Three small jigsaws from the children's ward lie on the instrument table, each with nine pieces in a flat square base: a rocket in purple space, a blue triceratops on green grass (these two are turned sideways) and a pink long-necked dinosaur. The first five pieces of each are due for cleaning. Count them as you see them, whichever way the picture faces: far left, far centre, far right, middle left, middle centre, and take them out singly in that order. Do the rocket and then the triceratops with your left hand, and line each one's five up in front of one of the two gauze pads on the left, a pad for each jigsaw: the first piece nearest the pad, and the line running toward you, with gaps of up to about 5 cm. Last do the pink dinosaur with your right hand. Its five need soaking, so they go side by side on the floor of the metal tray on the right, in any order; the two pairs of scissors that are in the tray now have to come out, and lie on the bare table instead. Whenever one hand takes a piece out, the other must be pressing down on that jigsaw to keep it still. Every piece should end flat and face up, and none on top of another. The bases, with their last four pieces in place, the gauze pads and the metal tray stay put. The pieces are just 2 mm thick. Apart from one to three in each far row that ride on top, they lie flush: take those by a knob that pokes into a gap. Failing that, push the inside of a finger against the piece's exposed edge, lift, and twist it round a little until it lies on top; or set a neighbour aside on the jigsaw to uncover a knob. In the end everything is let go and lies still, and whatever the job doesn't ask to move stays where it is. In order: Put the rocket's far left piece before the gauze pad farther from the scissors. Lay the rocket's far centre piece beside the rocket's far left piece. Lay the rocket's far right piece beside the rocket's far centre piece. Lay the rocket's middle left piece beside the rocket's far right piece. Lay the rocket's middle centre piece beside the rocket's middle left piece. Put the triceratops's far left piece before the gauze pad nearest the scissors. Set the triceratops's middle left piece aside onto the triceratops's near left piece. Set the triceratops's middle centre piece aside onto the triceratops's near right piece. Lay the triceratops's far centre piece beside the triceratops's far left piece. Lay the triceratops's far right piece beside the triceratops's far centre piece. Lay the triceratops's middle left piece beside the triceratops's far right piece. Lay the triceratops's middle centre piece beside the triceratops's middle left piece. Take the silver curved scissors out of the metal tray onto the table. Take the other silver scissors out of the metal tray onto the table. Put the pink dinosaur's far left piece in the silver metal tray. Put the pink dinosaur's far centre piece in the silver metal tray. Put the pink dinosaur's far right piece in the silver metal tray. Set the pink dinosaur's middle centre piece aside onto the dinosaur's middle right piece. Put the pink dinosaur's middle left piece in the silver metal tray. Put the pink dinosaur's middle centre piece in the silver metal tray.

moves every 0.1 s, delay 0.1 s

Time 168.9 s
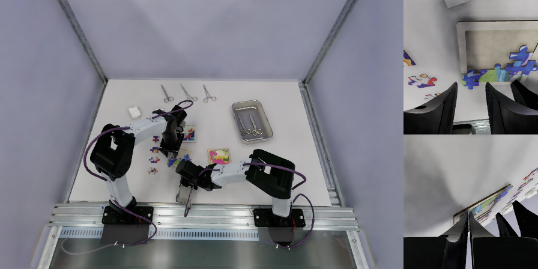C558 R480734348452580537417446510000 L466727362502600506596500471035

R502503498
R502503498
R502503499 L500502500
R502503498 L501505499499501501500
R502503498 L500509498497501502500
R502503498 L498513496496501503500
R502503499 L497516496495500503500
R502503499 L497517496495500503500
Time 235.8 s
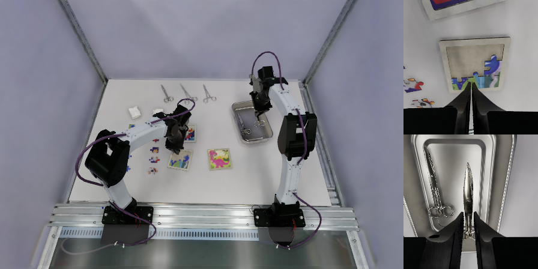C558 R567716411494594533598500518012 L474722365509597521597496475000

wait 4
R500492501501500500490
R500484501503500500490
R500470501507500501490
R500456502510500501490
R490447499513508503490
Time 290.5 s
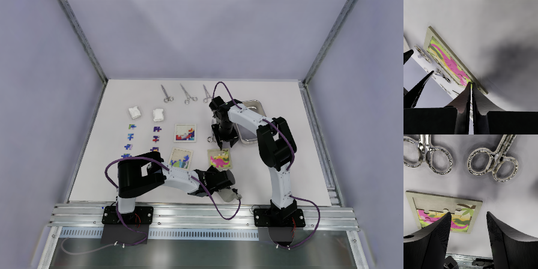C558 R527729373497600503597502525046 L516733347536573558441566454000

R501502500500499499500 L498506496497501502500
R502505498499498499500 L498506496497501502500
R503509497498498498500 L497506497497501502500
R503512496497499498500 L497506497497501502500
R504514496496499497500 L497506496497501502500
R504514496496499497500 L498506496497501502500
R503511496497499498500 L498506496497501502500
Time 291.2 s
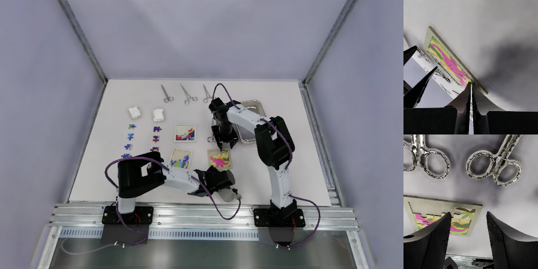C558 R528733372499600500597501525046 L516733347536573558441566454000

R503507497 L498506497497501502500
R502503498 L498506496497501502500
R502503498 L498506496497501502500
R502503498 L498506496497501502500
R502503498 L497506497497501502500
R502503498 L497506497497501502500
R502503498 L497506497497501502500
R503503498 L498506496497501502500
R503503497 L498506496497501502500
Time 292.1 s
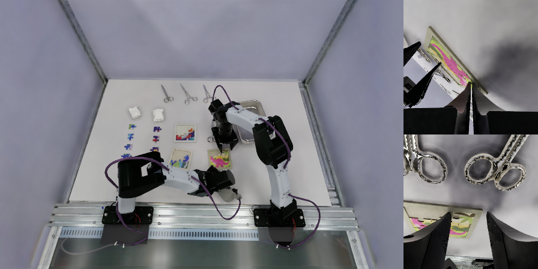C558 R528734372500600498597501525046 L516733347536573558441566454000

R502502497 L498506496497501502500
R502502497 L498506496497501502500
R502502497 L498506496497501502500
R502502497499499498495 L498506496497501502500
R502502497499499498495 L497506497497501502500
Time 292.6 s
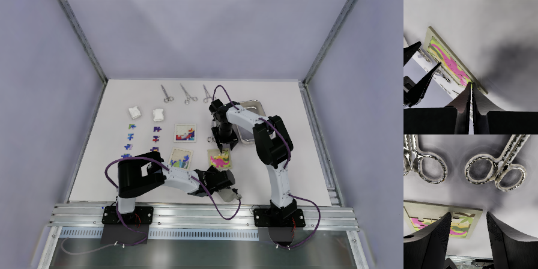C558 R528734372499600498597502525046 L516733347536573558441566454000

R502502497499499498490 L497506497497501502500
R502502498500499498490 L497506497497501502500
R502502499500499498490 L498506496497501502500
R502502499500500498490 L498506496497501502500
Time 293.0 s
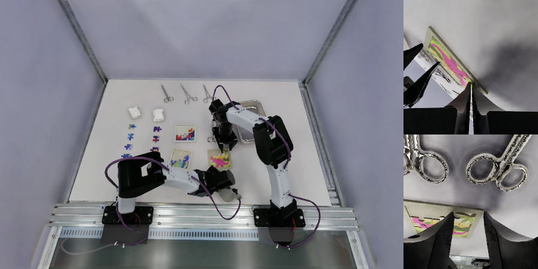C558 R528734372498600498597502525038 L516733347536573558441566454000

R502502499500500498495 L498506496497501502500
R502502499500500498495 L498506496497501502500
R498501502501500502495 L498506496497501502500
R493500504501500506505 L498506497497501502500
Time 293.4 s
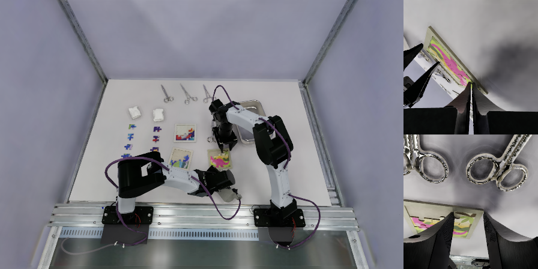C558 R528734372498600498597502525038 L516733347536573558441566454000

R492499504501499510500 L497506497497501502500
R491498503500498513500 L497506497497501502500
R491497504500497517500 L498506496497501502500
R490496504500497519500 L498506496497501502500
R490495504500497521500 L498506496497501502500
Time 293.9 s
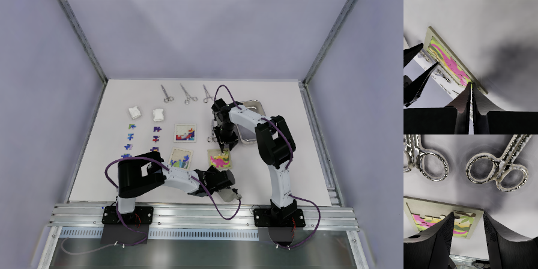C558 R527734372491600497596509525038 L516733347536573558441566454000

R491494504501497521500 L498506496497501502500
R492494503501497520500 L497506496497501502500
R493495503501497519500 L497506496497501502500
R495496502500498516500 L497506497497501502500
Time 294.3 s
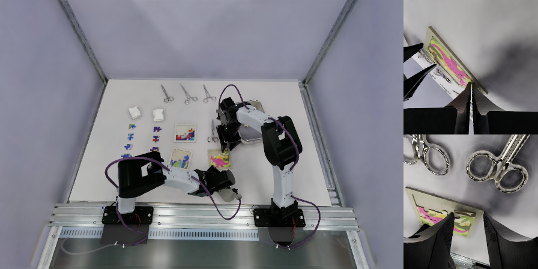C558 R528733372476597496594524524038 L516733347536573558441566454000

R497497502500498513500 L497506497497501502500
R500498501500499508500 L497506496498501502500
R502499501501500505500 L498506496498501502500
R502499501 L498506496498501502500
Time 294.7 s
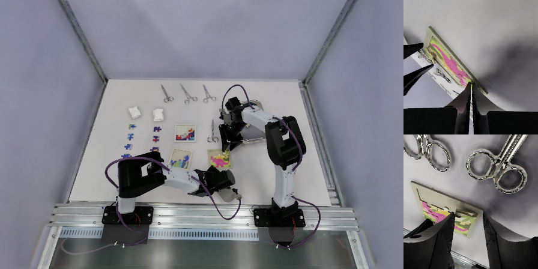C558 R528732372466594495591534523032 L516733347536573558441566454000

L497505497498501502500
L497505497498501502500
L497506497498501502500
L497506497498501502500
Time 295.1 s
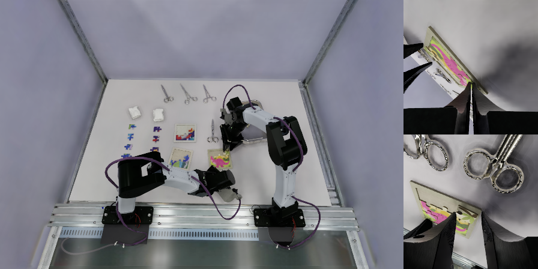C558 R528732372465594496591535523032 L516733347536573558441566454000

L497505497498501502500
L497506497498501502500
L497505497498501502500
R502499500500500500512 L497506497498501502500
R505499501501500500512 L497505497498501502500
R504492502502500501509 L497506497498501502500
R505488504505500500500 L497506497498501502500
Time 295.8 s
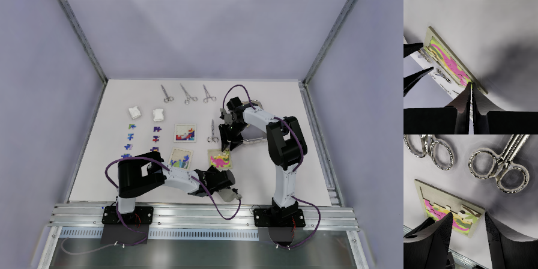C558 R528732372463593495590537523043 L516733347536573558441566454000

R505482506506500501500 L497505497498501502500
R503476508508501502500 L497505497498501502500
R501470510510501503500 L497506497498501502500
R498465511511501504500 L497506497498501502500
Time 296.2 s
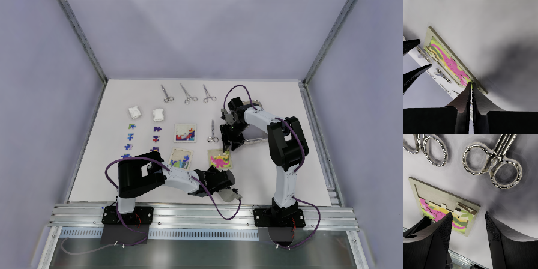C558 R529732371465594496591535524043 L516733347536573558441566454000

R503466506511489500500 L497505497498501502500
R509472500510478495500 L497505497498501502500
R510478500510466490500 L497505497498501502500
R507478504512458488500 L497506497498501502500
